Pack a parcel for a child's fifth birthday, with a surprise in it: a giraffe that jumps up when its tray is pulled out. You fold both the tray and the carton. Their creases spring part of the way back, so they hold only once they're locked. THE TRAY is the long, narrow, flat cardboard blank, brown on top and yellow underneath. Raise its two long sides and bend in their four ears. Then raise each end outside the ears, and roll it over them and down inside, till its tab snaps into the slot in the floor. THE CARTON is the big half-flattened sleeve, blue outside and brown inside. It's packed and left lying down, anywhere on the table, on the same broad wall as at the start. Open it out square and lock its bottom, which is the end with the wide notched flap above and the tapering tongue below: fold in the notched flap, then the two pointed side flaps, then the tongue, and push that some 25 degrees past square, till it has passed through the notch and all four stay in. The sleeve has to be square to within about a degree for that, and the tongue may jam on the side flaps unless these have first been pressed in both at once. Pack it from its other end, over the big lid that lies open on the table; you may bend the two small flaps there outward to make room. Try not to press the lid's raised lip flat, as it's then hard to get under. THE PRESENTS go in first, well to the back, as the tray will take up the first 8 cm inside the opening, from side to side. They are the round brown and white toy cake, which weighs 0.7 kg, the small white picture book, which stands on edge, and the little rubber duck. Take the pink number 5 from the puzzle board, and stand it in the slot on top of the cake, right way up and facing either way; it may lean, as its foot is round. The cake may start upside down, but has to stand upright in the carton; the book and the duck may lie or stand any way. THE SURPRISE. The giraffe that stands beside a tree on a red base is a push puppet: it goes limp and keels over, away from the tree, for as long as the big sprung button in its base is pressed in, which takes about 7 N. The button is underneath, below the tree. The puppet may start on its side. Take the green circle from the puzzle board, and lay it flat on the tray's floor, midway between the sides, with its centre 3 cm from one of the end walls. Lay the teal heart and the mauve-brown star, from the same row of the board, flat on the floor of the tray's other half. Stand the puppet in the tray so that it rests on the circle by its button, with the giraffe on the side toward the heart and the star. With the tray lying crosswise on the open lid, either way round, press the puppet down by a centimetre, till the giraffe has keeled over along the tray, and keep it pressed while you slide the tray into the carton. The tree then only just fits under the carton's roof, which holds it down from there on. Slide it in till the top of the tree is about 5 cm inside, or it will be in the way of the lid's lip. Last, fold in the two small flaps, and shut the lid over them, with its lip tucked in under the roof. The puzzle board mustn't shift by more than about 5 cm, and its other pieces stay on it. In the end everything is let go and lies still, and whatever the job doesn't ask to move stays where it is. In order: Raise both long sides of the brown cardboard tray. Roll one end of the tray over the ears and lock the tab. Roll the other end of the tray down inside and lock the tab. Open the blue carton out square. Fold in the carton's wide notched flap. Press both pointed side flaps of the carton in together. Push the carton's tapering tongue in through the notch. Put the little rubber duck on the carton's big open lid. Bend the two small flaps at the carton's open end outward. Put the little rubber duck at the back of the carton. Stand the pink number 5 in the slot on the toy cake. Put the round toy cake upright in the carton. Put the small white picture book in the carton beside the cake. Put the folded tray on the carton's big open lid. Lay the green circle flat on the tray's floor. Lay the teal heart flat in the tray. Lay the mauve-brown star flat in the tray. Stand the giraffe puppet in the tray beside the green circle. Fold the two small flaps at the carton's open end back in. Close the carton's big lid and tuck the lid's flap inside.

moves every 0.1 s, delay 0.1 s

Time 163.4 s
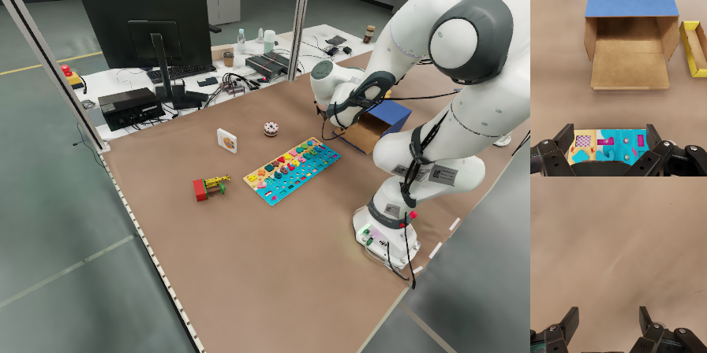C548 R706667605501600500508500600076e784531549 L585655467543582538567500425088e592526359

hold
hold
hold
R493478490500496501500
R486457480500491501500
R483443470499490500500
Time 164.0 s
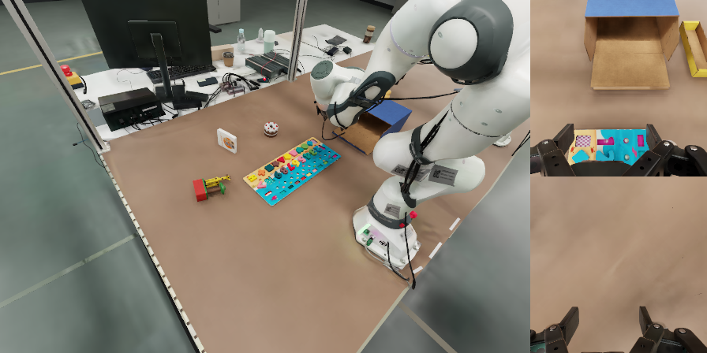C548 R703659602499600500502500600076e786530547 L585655467543582538567500425088e592526359

R485449471499491499500
R482465470500491499500
R479471465500490499500
R476478457500490499500
R474484455500490499500
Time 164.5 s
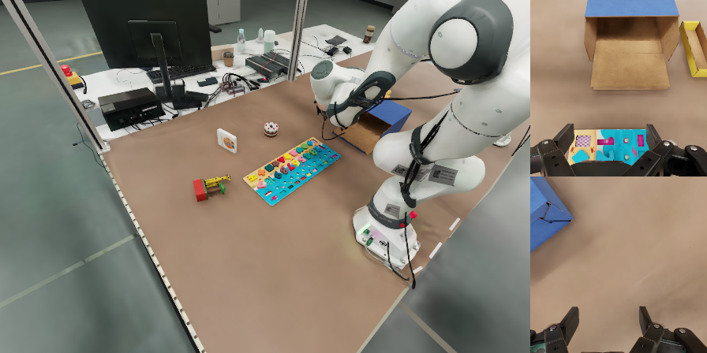C548 R693639583500600499484501599076e793526539 L585655467543582538567500425088e592526359

R472491452500490499500
R471493451500490499500
R470494452500490500500
R470493452501490500500
R470494451501490499500
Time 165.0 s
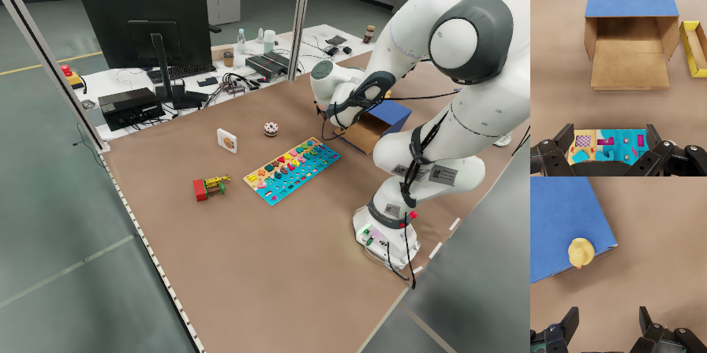C548 R678635556499600499465500594076e789527536 L585655467543582538567500425088e592526359

R470493451500490499500
R482496473500495499500
R495499495
R503500507
R501499502
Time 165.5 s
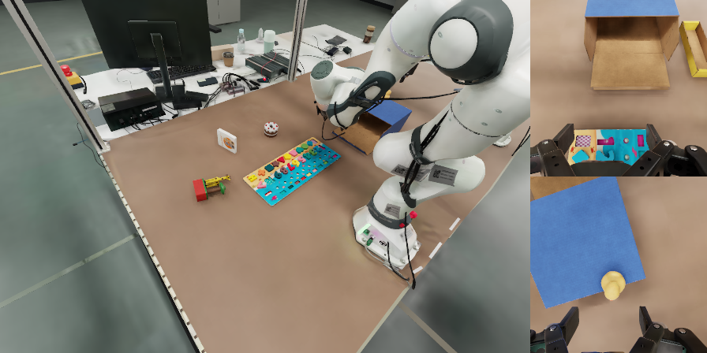C548 R670634544501600500458500591076e783529535 L585655467543582538567500425088e592526359

hold
hold
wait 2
R497512499
R494524498
R490533497
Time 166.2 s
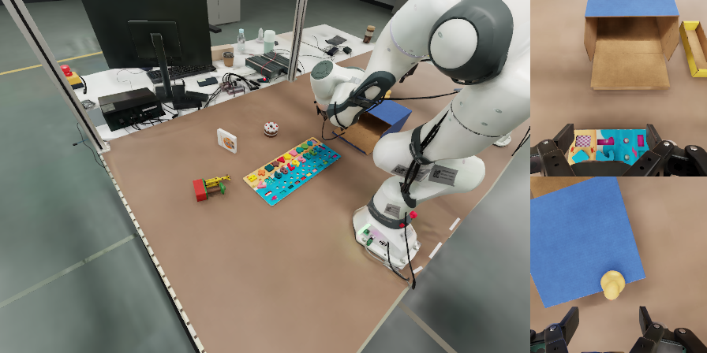C548 R670638543501600500457501590076e782529535 L585655467543582538567500425088e592526359

R490531497
R494515499
R496512499
R497514499
R498514499
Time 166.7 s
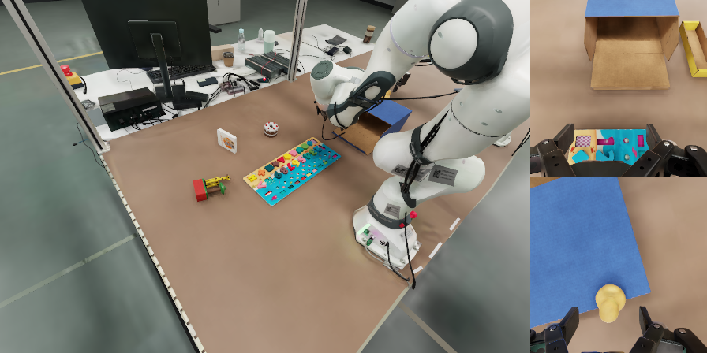C548 R667648543501600500457501590076e776532537 L585655467543582538567500425088e592526359

R498513500
R499508501
R500511501
R499509500
R499506500
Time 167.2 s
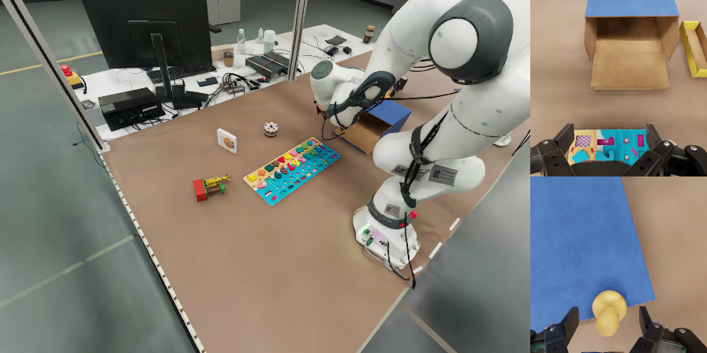C548 R667653543501600500457501590076e774533537 L585655467543582538567500425088e592526359

R499505500
R499508500
R499509500
R499508500
R499505500500500500460
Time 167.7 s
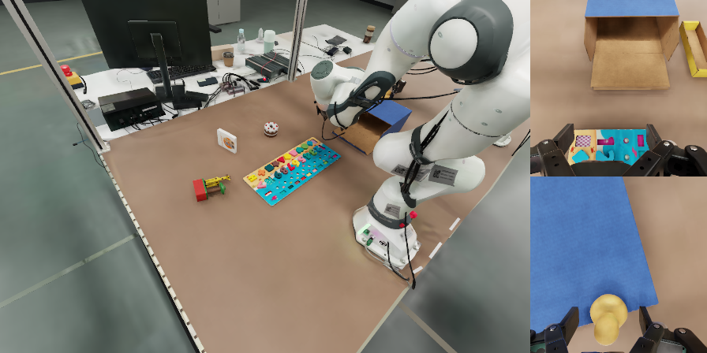C548 R667656542501600500457501590076e772534537 L585655467543582538567500425088e592526359

R499503500500500500460
R498501501500500501460
R498500501500500501460
R499500500500500500460
R500500500500500500460
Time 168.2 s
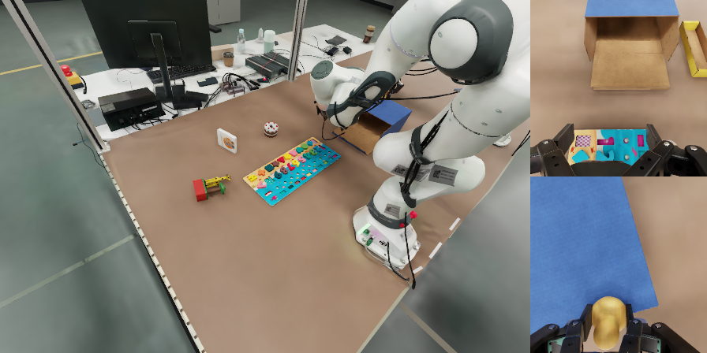C548 R667657543500600500457501590038e772534538 L585655467543582538567500425088e592526359

R500500500500500500462
R500500500500500500462
R500500500500500500462
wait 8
R500492500
R500483500
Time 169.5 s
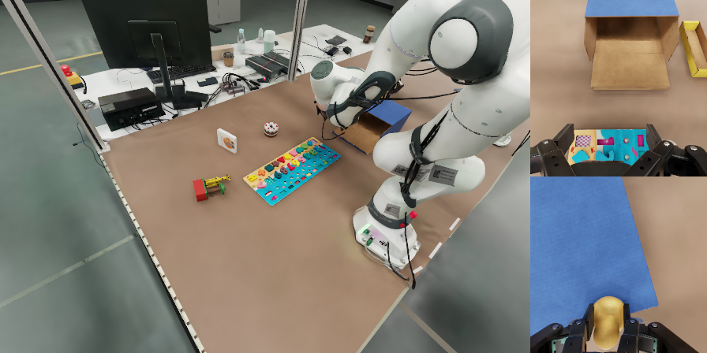C548 R667657543500600500457500590038e773534537 L585655467543582538567500425088e592526359

R500476499
R500477499
R500489499
R500498500
R500502500
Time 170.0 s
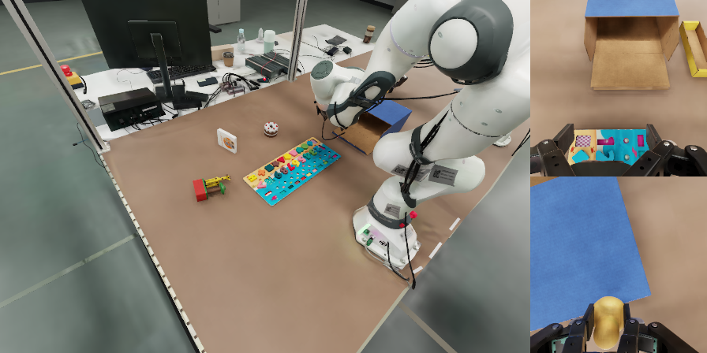C548 R667648543501600500458500591038e776532536 L585655467543582538567500425088e592526359

hold
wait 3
R490500488499498501490
R481500476499496502490
R475501469499495502490
R483501480499497501490
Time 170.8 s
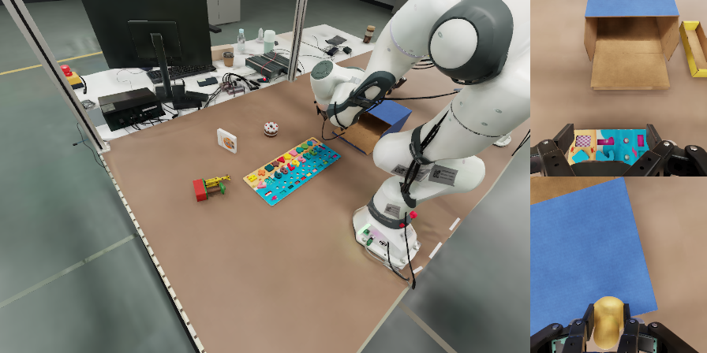C548 R661648534498600498453501588038e772534536 L585655467543582538567500425088e592526359

R483500483499497501490
R481500479499497502490
R477500469499496502490
R484501479500497501490
R483500483500497501490
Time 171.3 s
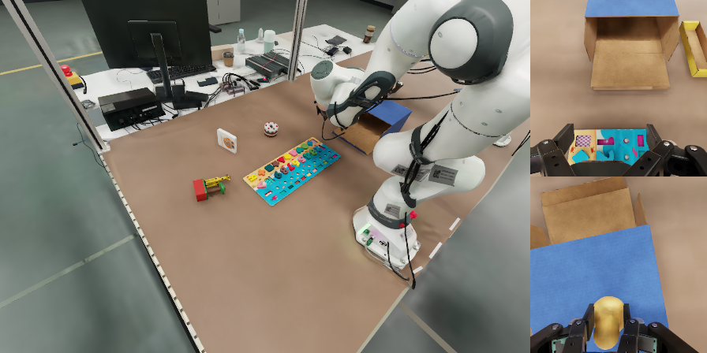C548 R651649522495600496447501585038e766538534 L585655467543582538567500425088e592526359

R481499480499496502490
R476500471499495502490
R484501480499497501490
R483500482499498501490
R481499479499497502490
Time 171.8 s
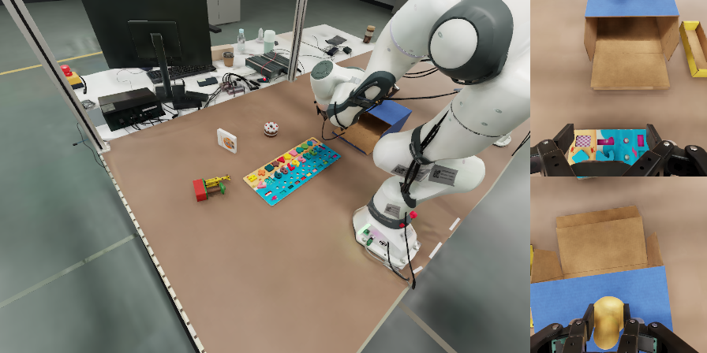C548 R643649512493599493442502582038e760543533 L585655467543582538567500425088e592526359

R476500470499495502490
R484502479500497501490
R483502483500497501490
R481501480499496502490
R477503471499495502490
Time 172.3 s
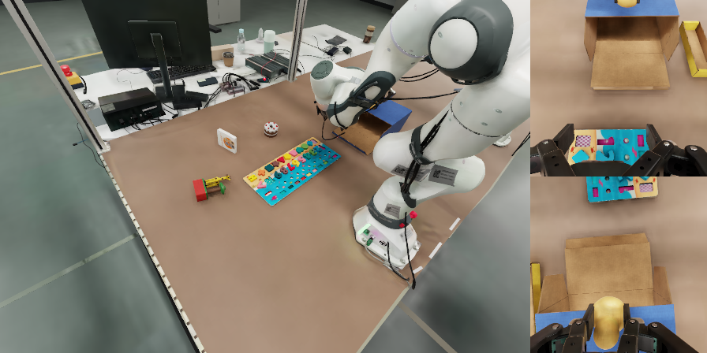C548 R633649501490599490437501578038e753549531 L585655467543582538567500425088e592526359

R481515476500496502490
R484524483500497501490
R490520491
R494522496
R500525500
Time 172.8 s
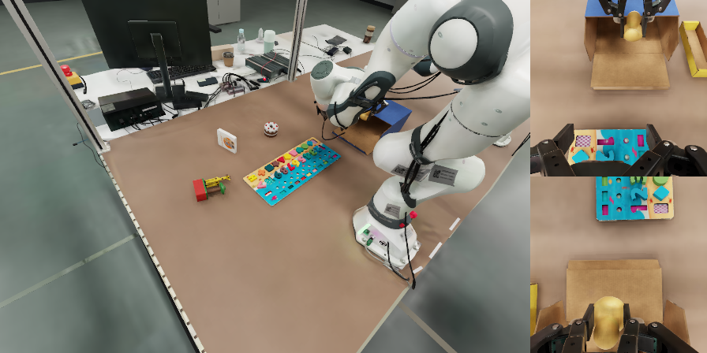C548 R626658491488599487433501574038e745559528 L585655467543582538567500425088e592526359

R500533500
R499536500
R500532501
R501529501
R501521501
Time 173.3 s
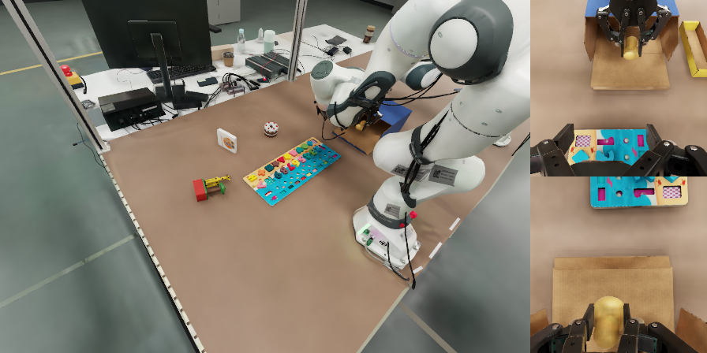C548 R626675491488599487433502574038e741565527 L585655467543582538567500425088e592526359

R500515500
R500513500
R500516500
R499515501
R499509501
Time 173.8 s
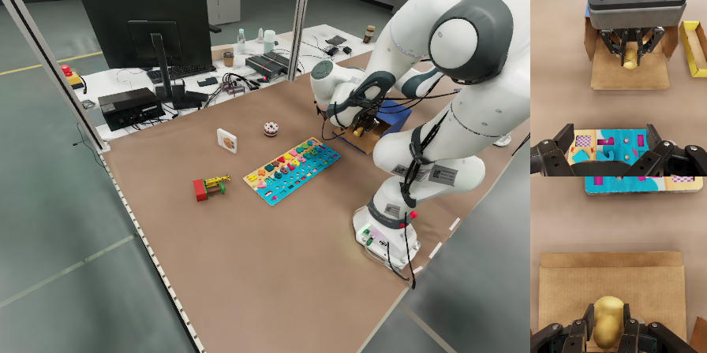C548 R627683491488599487433502574038e740568527 L585655467543582538567500425088e592526359

R499504500
R500505500
R500507500
R500509501
R499508500
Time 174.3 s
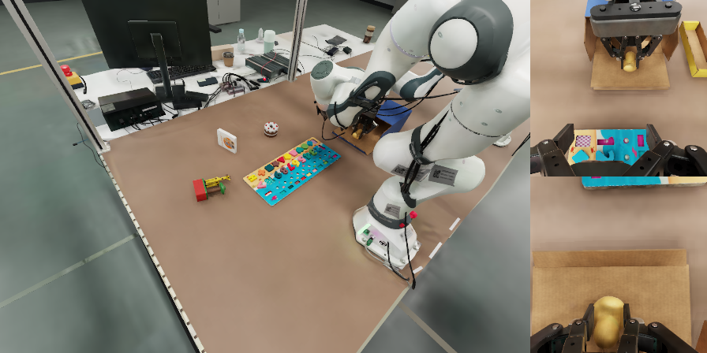C548 R627686491488599487433502574038e739570527 L585655467543582538567500425088e592526359

R499505500
hold
hold
hold
hold
hold
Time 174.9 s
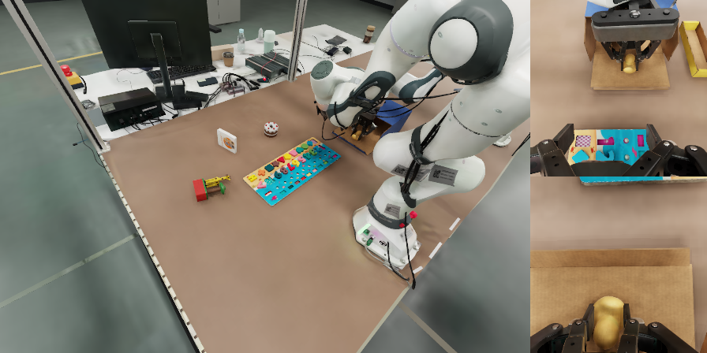C548 R626687491488599488433501574038e738571527 L585655467543582538567500425088e592526359

hold
hold
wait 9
R500500500500500500524
R500500500500500500524
R500500500500500500524
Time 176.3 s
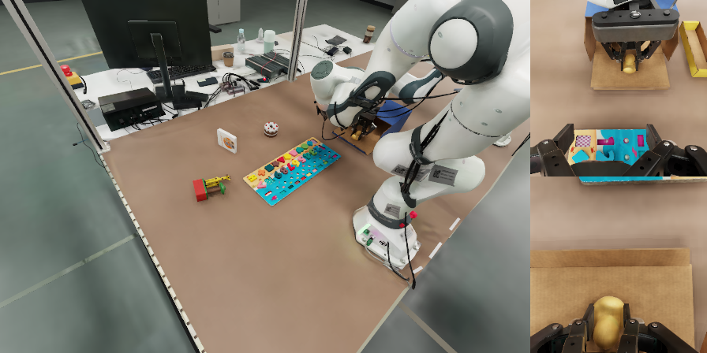C548 R626688491488599488433501574044e738571527 L585655467543582538567500425088e592526359

R500500500500500500518
R500499500500500500508
hold
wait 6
R501484500 L518507508501500499500
R501469500 L536513516503500497500
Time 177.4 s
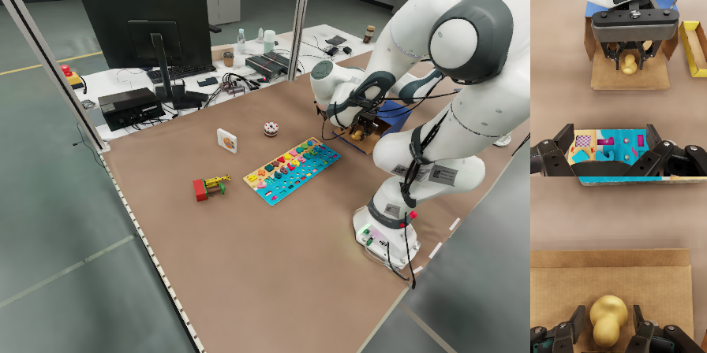C548 R626687491488599488433501574062e739570527 L586655468544581538566499425088e593526360

R503455502499505499500 L547519521503499498500
R506454503498510499500 L543519521503499498500
R509452507497518498504 L541514521504500497500
R512447508496525497500 L540515521504500496500
R516447511495528497507 L542516520503499497500
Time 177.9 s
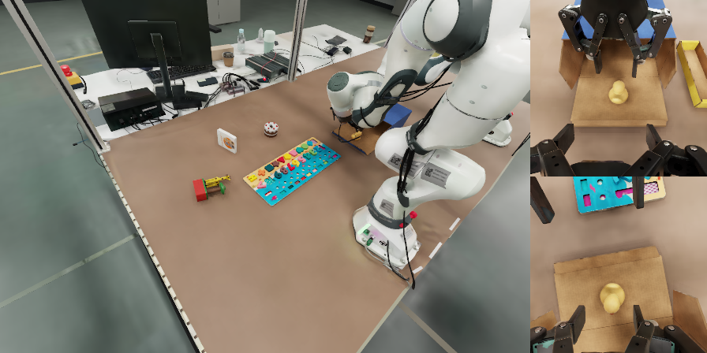C548 R628660494487598488455505589065e748556528 L611663478549576543566499425088e602526377

R518453513495528497500 L542516521503499497500
R526471521495527497506 L542516520504500497500
R532480527495527497500 L541516520504500497500
R541493534495528497510 L523510512
R544498536495528498508 L507504505
